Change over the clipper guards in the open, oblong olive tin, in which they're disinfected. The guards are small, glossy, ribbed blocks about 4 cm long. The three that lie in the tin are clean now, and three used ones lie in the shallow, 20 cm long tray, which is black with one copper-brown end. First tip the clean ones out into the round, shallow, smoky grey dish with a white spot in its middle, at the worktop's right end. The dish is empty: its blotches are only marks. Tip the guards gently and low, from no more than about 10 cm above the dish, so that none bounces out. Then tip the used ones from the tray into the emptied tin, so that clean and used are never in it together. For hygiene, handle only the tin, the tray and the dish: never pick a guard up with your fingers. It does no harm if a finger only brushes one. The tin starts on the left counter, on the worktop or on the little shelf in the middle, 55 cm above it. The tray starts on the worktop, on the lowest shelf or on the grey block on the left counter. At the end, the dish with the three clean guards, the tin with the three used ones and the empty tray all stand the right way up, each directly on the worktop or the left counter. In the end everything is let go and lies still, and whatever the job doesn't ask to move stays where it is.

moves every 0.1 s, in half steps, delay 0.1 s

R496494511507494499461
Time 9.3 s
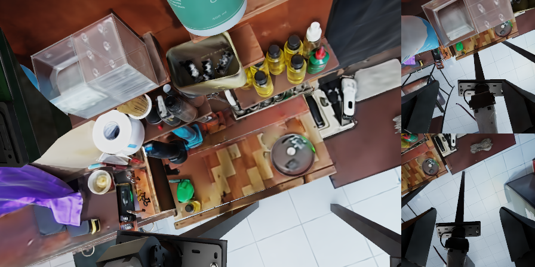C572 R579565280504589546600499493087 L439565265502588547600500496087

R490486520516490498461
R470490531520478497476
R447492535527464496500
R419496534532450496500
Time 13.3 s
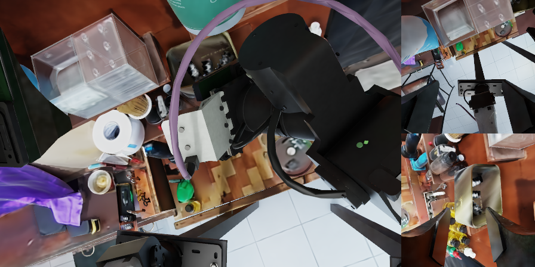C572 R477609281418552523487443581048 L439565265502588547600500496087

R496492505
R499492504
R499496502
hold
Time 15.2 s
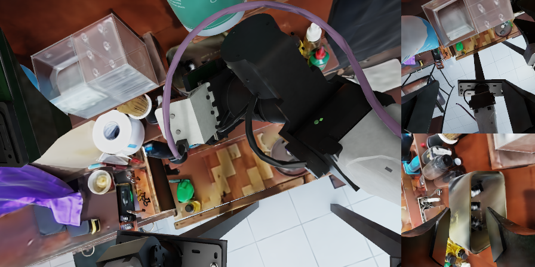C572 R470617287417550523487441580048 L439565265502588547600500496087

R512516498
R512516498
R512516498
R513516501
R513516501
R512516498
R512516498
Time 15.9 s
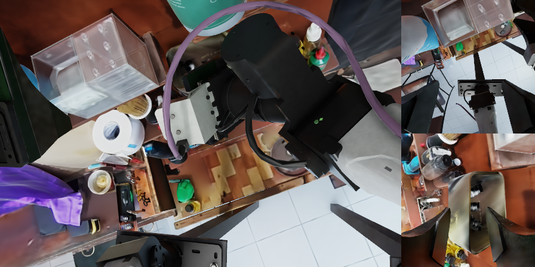C572 R470617287417550523486441579048 L439565265502588547600500496087

R510516497
R508514497
R504510495
R503504497
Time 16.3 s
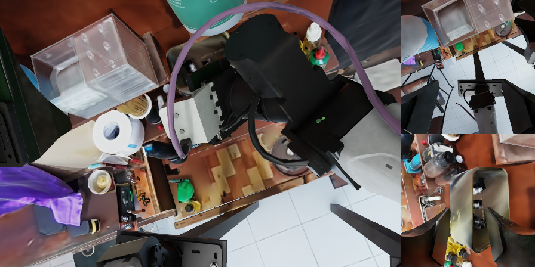C572 R472619287417551523486442580048 L439565265502588547600500496087

hold
hold
hold
R500498500499500502460
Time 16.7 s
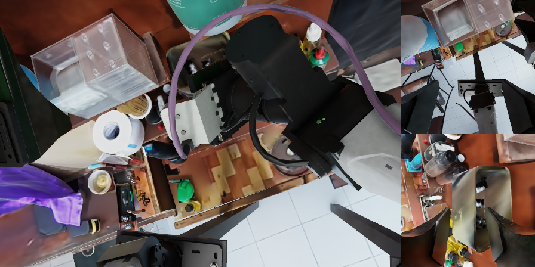C572 R472619287417552523486442580048 L439565265502588547600500496087

R500498500499500502460
R500498500500500500467
R497498501500500500492
R499496502
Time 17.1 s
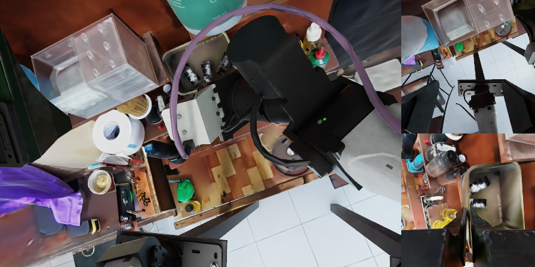C572 R472620287417552522486443581003 L439565265502588547600500496087

R499496504
R499496504
R499496504
R499496504
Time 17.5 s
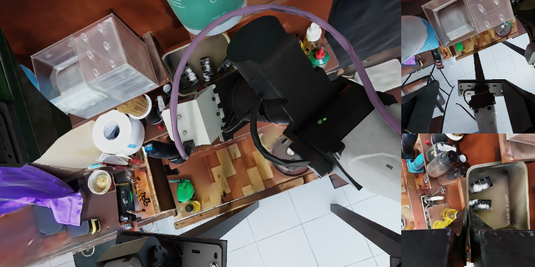C572 R472620286417552522485443581001 L439565265502588547600500496087

R499496504
R506498496499502497500
R514500486496502494500
R522490478496502494500
R529478471494504493500
R533460466499504497500
R529440466504502501500
R514444480506500507500
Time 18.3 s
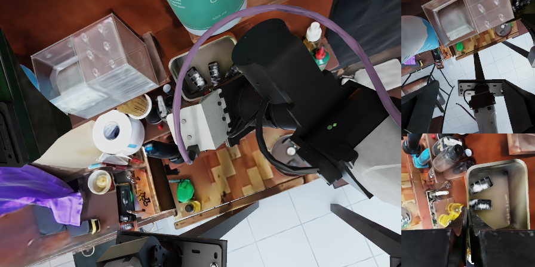C572 R476619284419555522485445582001 L439565265502588547600500496087

R501458492506500507500
R496478499
R496484499
R496484499
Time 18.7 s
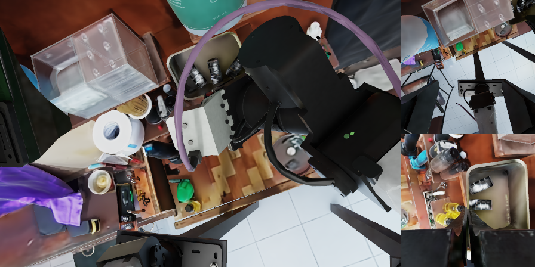C572 R476614283418553523486443581001 L439565265502588547600500496087

R496484499
R496484499
R496484499
R496484499
R496484499
R496484499
R496484499
R496486499
R496490500
R497496501
hold
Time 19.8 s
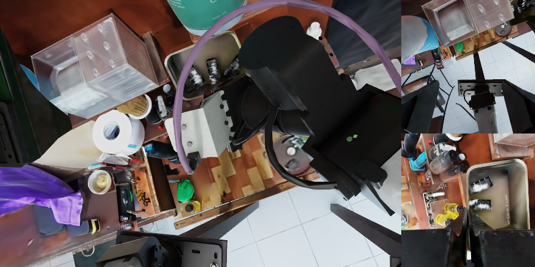C572 R476612282418552523486443581001 L439565265502588547600500496087

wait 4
R504510489493496497500
R512522477485492494500
R532532459474490490500
R548538444466488488500
R566540432460486486500
R579546426457488485500
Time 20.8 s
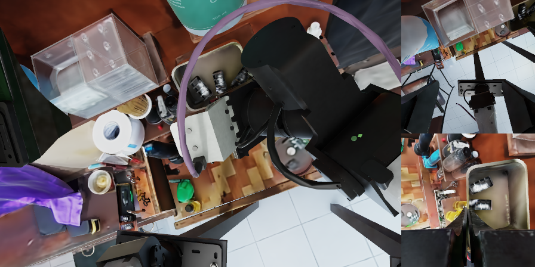C572 R479615278419557516482451585001 L439565265502588547600500496087

R581572416452486479500
R580598409448484473500
R571618414450484469500
R564624426452484468500
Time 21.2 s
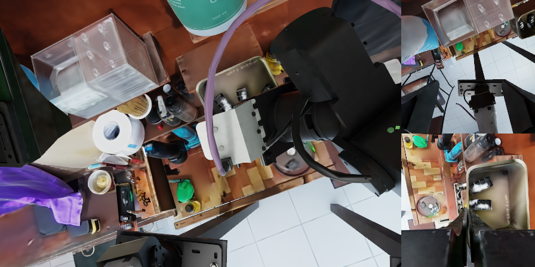C572 R488618272423564505477465591001 L439565265502588547600500496087

R564650437454486460500
R571670440455486452500
R572676445460486449500
R571670451467486448500
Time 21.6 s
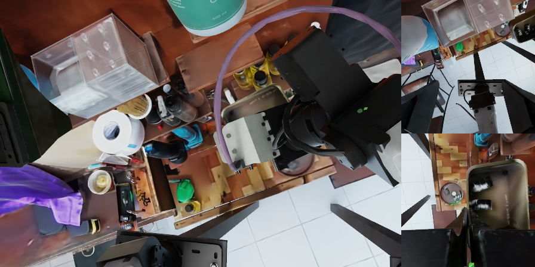C572 R496640265438577487467489594001 L439565265502588547600500496087

R566662468480484449500
R561658481486484449500
R565658483491482447500
R566658479494482446500
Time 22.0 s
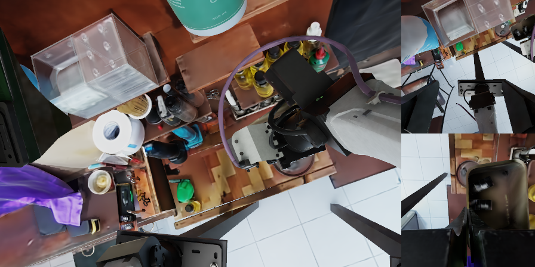C572 R502663266458589479461503592001 L439565265502588547600500496087

R572658477498480445500
R577656479501480444500
R582654483505480444500
R587650483508480443500
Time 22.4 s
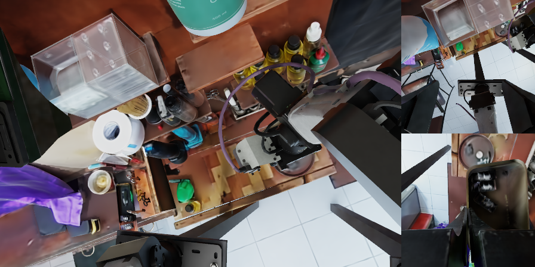C572 R506682267478596481456508589001 L439565265502588547600500496087

R590648484510480444500
R593646483514478443500
R595642484516478444500
R597636483520476445500
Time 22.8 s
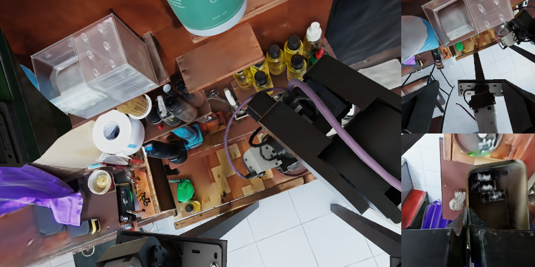C572 R511704270499599490450508586001 L439565265502588547600500496087

R598628486522476446500
R600620486525476448500
R600608486527476448500
R602598487530476447500
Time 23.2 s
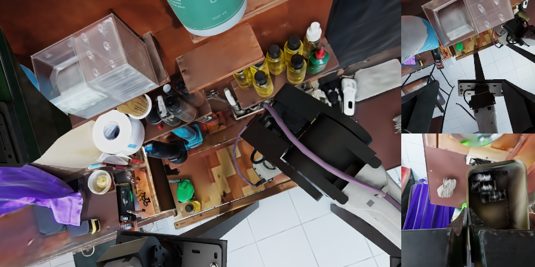C572 R516726273516598509442502581001 L439565265502588547600500496087

R601586484530476447500
R599578484530476447500
R596564480529478449500
R594552480528478451500
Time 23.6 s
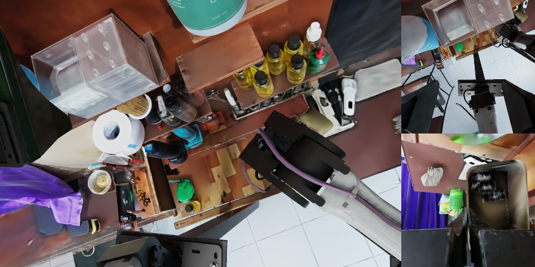C572 R519738275526593527435496576001 L439565265502588547600500496087

R589538477525480454500
R584530478522482455500
R581526474516484459500
R581524470513486462500
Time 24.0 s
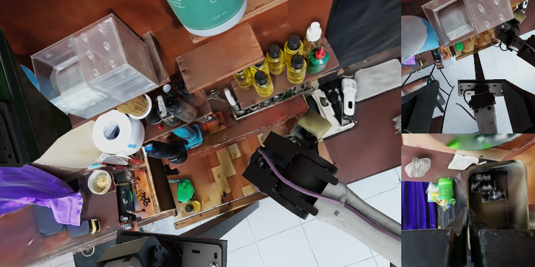C572 R520745276530585542428491569001 L439565265502588547600500496087

R566512475505490472500
R546502482499494480500
R548498483497496480500
R551500481496496479500
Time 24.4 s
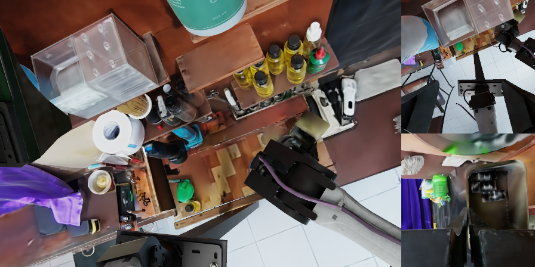C572 R520747277530583547426489566001 L439565265502588547600500496087

R551500480496496479500
R551500480496496479500
R551500480496496479500
R551498480496496479500
R551500481497496480500
R548500483497498481500
R538500485497500486500
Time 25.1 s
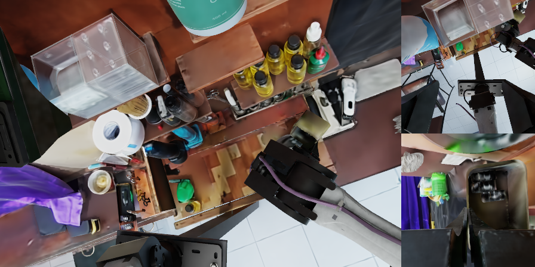C572 R522746276532582548424492564001 L439565265502588547600500496087

R534502486498502488500
R529504488497502490500
R524506488497502492500
R520506488496502494500
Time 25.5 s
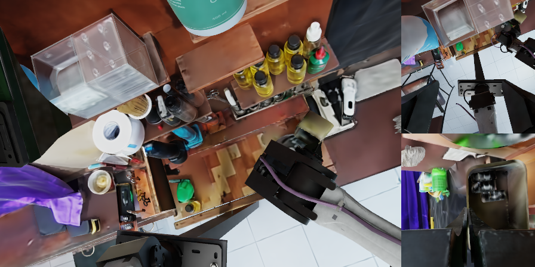C572 R524746275534581548423495564001 L439565265502588547600500496087

R512504492
R503500497
hold
hold
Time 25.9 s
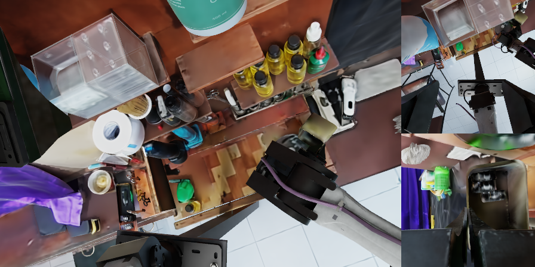C572 R526746274536581547423498564001 L439565265502588547600500496087

hold
R503492503506502496500
R511484504510502491500
R506482507518500488500
R500482506524496488500
R490486504529490488500
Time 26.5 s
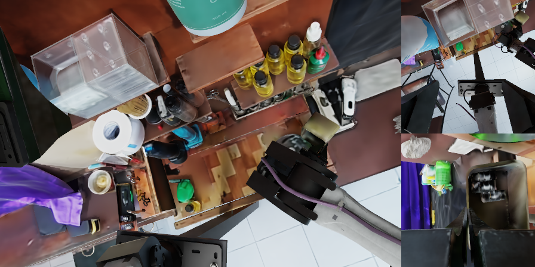C572 R528745275541576551423498564001 L439565265502588547600500496087

R482486501530488489500
R480484501530488490500
R480480503532490491500
R481474505529490492500
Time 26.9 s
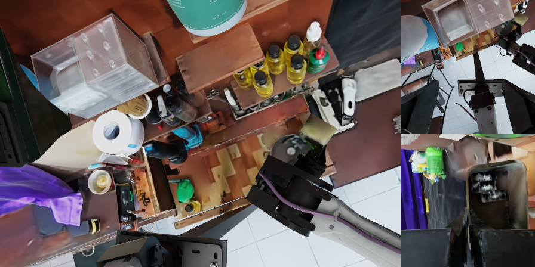C572 R527744274541568561419496559001 L439565265502588547600500496087

R481472505529490492500
R487468501528490490500
R490466498528490490500
R483460500527488491500
